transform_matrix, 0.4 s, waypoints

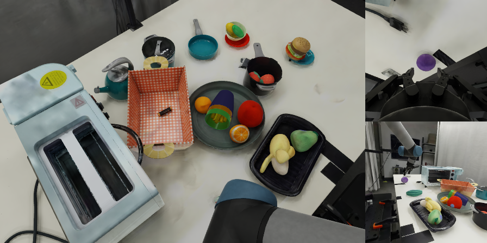R 358 439 110, -23 42 -88, -74 -66 -12, 66. Camera 410 249 677, 35 -30 -89, -65 -76 0
matrix: 0.628 -0.744 -0.228 0.358 -0.628 -0.657 0.417 0.439 -0.460 -0.119 -0.880 0.110; gripper: 0.066

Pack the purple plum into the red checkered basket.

matrix: 0.629 -0.743 -0.229 0.345 -0.627 -0.659 0.416 0.463 -0.460 -0.118 -0.880 0.060; gripper: 0.085
